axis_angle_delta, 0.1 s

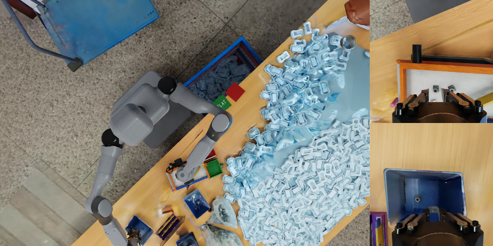R 505 -581 76, 1 5 -100, -99 -13 -1, 16. L 432 -108 122, 10 -18 -98, 31 94 -14, 23. Camera 153 167 2011, 3 -2 -100, 69 72 1

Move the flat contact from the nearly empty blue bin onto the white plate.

right position: -0.6 6.4 1.7; rotation: 0.83 -0.04 0.56 8.9; gripper: 0.0
left position: 0.2 1.9 0.9; rotation: -0.53 0.74 0.41 16.8; gripper: 2.4
